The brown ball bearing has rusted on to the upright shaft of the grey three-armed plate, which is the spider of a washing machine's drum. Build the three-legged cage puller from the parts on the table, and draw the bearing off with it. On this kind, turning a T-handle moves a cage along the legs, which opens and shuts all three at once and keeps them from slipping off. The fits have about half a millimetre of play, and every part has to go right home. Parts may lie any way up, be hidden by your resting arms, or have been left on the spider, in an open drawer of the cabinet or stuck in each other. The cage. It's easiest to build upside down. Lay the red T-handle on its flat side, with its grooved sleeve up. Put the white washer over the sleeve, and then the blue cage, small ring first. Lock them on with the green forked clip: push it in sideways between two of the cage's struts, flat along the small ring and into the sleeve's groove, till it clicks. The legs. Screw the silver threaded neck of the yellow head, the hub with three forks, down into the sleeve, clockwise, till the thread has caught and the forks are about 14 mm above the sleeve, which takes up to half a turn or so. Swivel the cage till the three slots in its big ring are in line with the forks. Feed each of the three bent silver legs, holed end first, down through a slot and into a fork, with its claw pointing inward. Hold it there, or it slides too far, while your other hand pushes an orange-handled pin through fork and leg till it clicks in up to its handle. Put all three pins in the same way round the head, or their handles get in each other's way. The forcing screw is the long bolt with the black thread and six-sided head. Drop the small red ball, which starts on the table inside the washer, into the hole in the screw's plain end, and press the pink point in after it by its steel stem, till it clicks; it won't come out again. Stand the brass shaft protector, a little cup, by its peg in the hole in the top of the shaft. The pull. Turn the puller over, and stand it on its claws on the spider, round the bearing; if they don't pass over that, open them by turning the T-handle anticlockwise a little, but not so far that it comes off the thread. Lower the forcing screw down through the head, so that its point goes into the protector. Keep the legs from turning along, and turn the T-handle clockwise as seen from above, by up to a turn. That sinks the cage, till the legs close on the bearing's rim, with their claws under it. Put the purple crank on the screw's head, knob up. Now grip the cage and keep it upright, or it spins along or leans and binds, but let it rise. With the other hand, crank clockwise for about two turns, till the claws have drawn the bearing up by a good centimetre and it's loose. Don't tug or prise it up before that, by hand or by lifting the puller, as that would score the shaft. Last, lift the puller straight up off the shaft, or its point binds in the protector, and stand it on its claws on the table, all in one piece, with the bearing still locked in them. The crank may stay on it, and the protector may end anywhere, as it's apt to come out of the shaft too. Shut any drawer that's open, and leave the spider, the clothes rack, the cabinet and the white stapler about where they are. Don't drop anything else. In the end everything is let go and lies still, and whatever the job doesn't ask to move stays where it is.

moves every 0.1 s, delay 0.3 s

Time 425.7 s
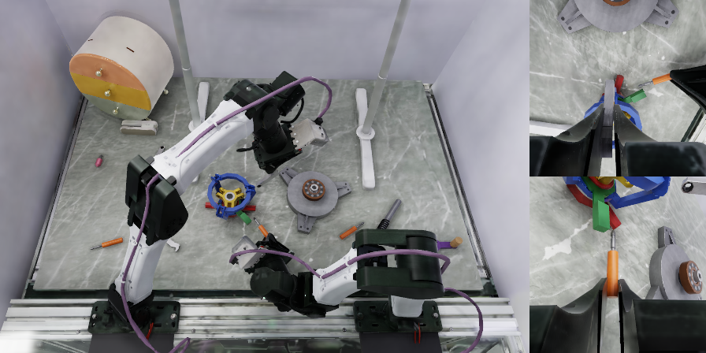C559 R510728343463528589559434546011 L514694371537593505519497402009

R479477509502501515490
R479477508502501515490
R480477508502501515490
R481477508502502515490
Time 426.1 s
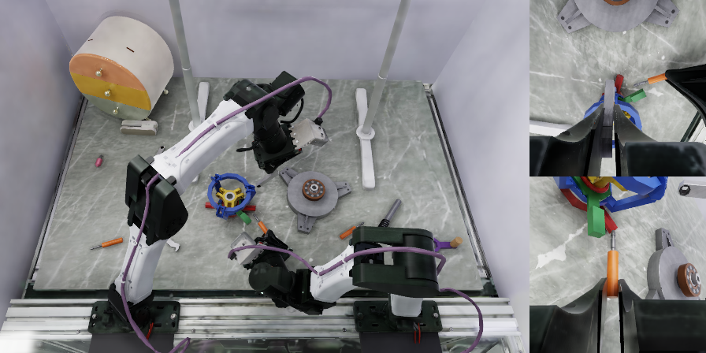C559 R510727345465528589560433544011 L514694371537593505519497402009

R483479507502501514490
R488485504501501511490
R493490502501500507490
R496494501500500504490
